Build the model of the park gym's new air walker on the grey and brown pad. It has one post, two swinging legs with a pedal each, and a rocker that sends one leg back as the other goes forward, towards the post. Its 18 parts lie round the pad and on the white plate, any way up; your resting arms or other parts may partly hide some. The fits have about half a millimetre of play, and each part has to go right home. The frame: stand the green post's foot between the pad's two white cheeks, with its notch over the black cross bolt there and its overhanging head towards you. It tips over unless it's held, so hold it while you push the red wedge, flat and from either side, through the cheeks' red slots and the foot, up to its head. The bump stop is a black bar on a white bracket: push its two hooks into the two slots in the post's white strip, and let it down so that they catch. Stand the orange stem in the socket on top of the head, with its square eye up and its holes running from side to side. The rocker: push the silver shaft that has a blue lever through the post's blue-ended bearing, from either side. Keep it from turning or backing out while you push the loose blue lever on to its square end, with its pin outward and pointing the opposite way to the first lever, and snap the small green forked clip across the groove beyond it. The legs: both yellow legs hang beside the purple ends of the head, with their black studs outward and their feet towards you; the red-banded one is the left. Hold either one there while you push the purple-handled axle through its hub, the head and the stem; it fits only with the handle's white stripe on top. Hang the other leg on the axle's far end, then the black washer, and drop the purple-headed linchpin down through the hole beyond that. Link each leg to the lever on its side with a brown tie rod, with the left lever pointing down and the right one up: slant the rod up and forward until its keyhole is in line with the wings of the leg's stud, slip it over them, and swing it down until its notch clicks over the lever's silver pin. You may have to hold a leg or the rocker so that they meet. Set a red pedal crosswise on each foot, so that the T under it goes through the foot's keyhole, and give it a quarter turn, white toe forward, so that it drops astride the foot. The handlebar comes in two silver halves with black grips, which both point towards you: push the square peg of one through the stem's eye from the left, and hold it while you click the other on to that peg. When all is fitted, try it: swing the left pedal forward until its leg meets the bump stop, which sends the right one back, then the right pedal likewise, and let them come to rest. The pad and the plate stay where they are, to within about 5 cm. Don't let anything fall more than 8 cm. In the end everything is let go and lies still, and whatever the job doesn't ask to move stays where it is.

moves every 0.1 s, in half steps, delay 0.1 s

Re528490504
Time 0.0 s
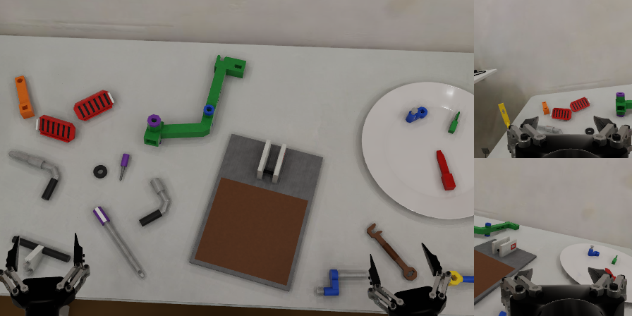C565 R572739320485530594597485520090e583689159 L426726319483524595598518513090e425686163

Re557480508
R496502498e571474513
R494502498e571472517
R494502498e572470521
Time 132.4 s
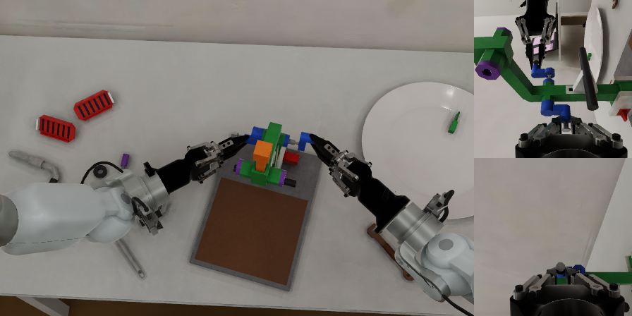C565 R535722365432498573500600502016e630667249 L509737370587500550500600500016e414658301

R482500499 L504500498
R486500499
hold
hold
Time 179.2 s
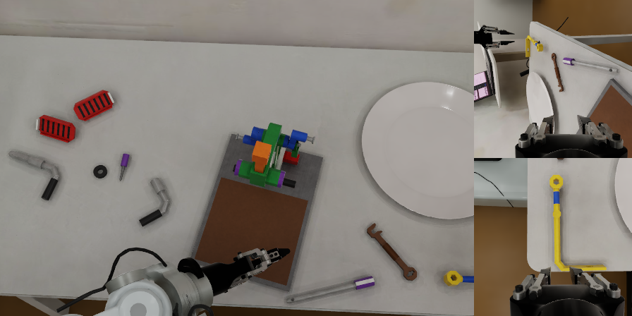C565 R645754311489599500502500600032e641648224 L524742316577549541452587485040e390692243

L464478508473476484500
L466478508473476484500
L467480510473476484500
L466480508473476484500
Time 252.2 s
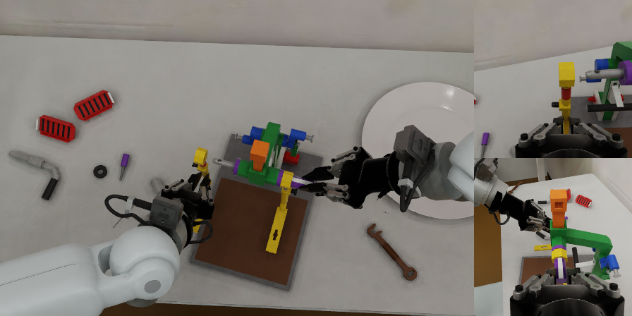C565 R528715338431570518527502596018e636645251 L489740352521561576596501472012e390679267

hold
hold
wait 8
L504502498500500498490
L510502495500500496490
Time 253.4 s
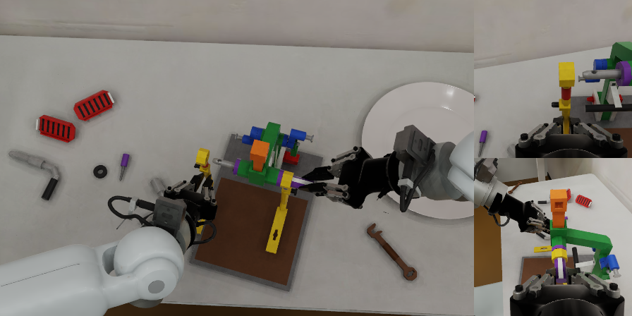C565 R528715338431570518527502596018e636645251 L490740352521561576596500473012e391680267

L514502495
L514500495
L514500495
L514500495
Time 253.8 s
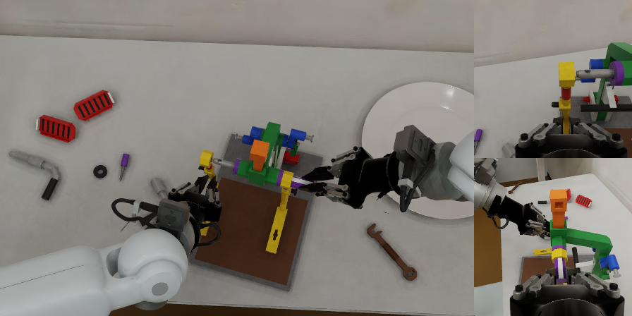C565 R528715338431570518527502596018e636645251 L493740351522561576596499474012e392681268

L516500495
L514500495
L510500495
L508500497
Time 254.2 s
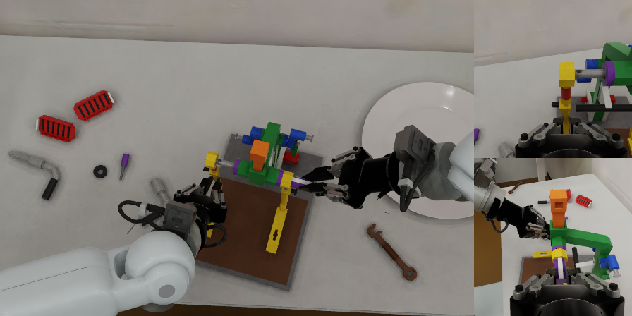C565 R528715338431570518527502596018e636645251 L495740351521561576597499474012e394682268

hold
hold
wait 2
L510500495
L518500493
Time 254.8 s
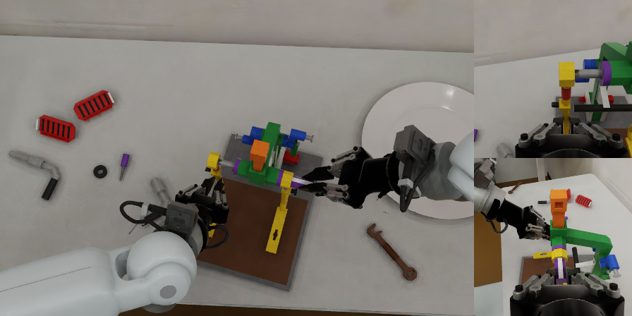C565 R528715338431570518527502596018e636645251 L495740351522561576596499474012e394683269

L524500492
L520500495
L514500497
L512500497
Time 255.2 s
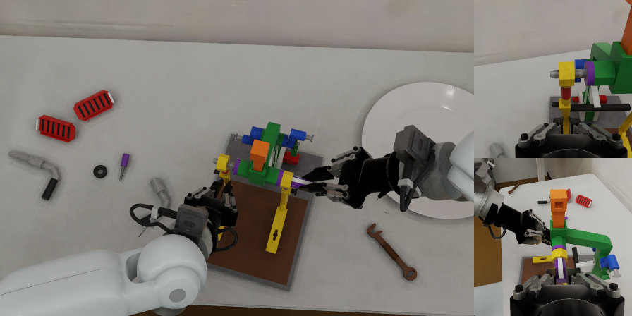C565 R528715338431570518527502596018e636645251 L499740349522561576596499473012e397685270

L512500495
L510500497
L508500497
L510500497
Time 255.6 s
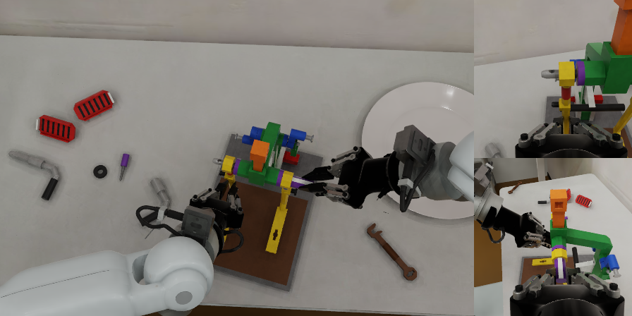C565 R528715338431570518527502596018e636645251 L502740349522561576596499473012e399686270

L506500498
hold
hold
hold
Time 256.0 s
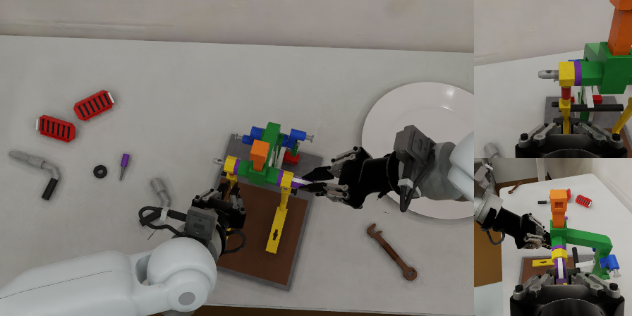C565 R528715338431570518527502596018e636645251 L502740349522561576596499474012e399686271

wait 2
L502500498498500500523
L502500500498500500523
L500498502500500500520
L496498504500500500506
L496500502
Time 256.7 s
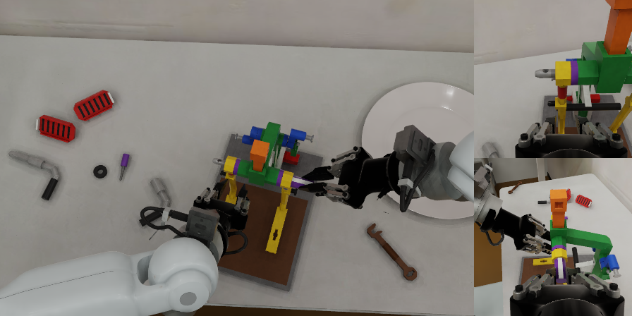C565 R528715338431570518527502596018e636645251 L503740348522562576596499473033e400686271

hold
hold
L495488486
L490476473
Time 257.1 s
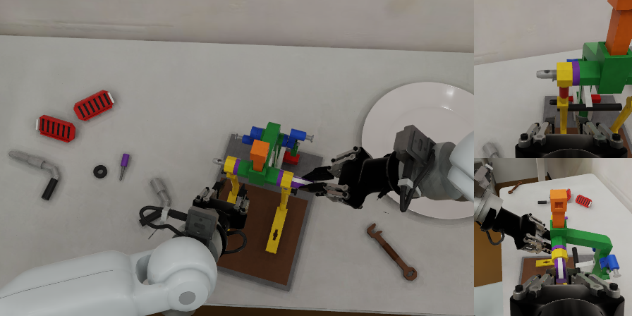C565 R528715338431570518527502596018e636645251 L502740348522562576596499473034e399686271

L482472463
L473478460502498500500
L455502479502496500500
L446524498504496498500
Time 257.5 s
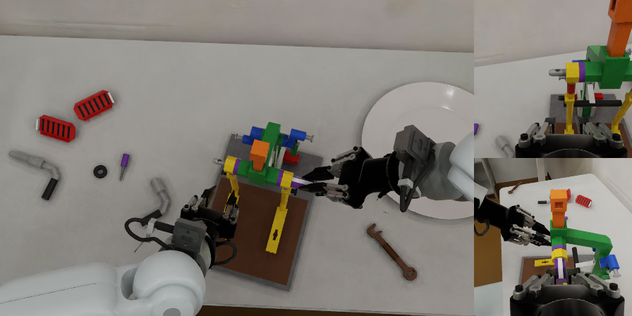C565 R528715338431570518527502596018e636645251 L497735342521561577597499474034e394684267

L432536508504492500500
L432542506502492502500
L434540508502494502500
L430540509504494502500
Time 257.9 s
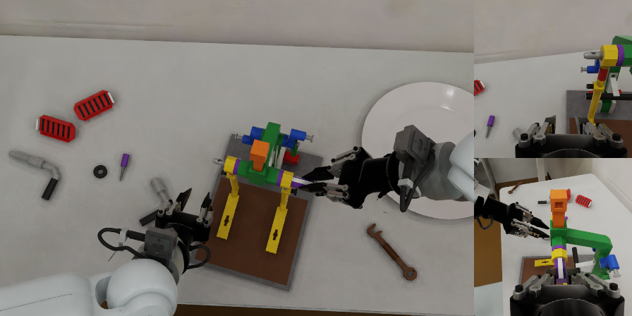C565 R528715338431570518527502596018e636645251 L485741344518558579598499479034e387680261

L452528505
L452528503500496502513
L446528508504494500513
L428538509504492502509
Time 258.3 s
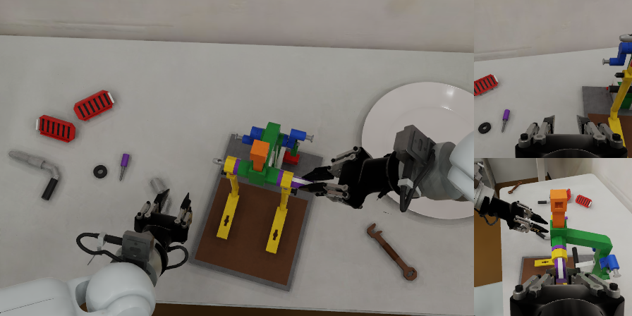C565 R528715338431570518527502596018e636645251 L475746346515556581598499482041e382677257

L452530501
L452526503502496500500
L444528506504496500500
L424540507504494502500
